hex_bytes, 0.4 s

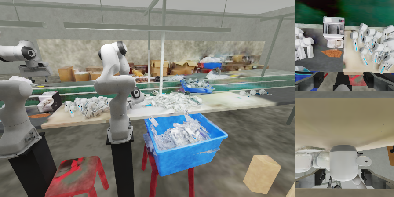R -292 505 1049, -88 18 -44, 45 -2 -89, 68. L -854 244 988, 2 100 2, 97 -2 23, 78. Camera 559, 0 37 93, 100 0 0

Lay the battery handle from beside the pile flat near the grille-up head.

7D081F44E820B1085E1DF80080080080080080000C
